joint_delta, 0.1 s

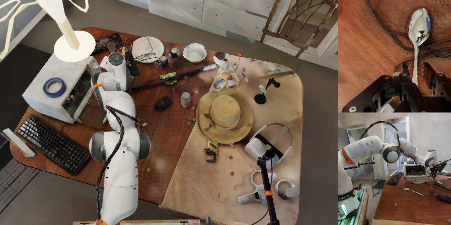R joints -2 70 17 -51 -10 142 -103, 868 132 67, 35 17 -92, -86 -32 -39, 28. Camera 39 -172 1251, 45 1 -89, -1 -100 -1

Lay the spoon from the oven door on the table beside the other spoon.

R511528498541492496482499
